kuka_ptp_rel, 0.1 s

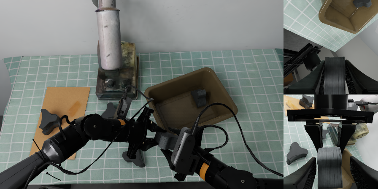R joints 83 53 -35 -61 41 39, 155 -56 252, 62 58 -53, 77 -34 53, 57. L joints -42 78 -52 -55 38 -62, 176 -28 229, 7 -75 -66, 77 -38 51, 31. Camera -7 6 853, 45 2 -89, -2 -100 -3

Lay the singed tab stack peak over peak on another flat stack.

R: PTP_REL {A1 -0.43, A2 -1.07, A3 0.87, A4 -0.73, A5 -1.85, A6 -0.24}
R: GRIP(58.3)
L: PTP_REL {A1 0.62, A2 -0.01, A3 1.01, A4 -3.73, A5 0.74, A6 3.54}
L: GRIP(27.6)
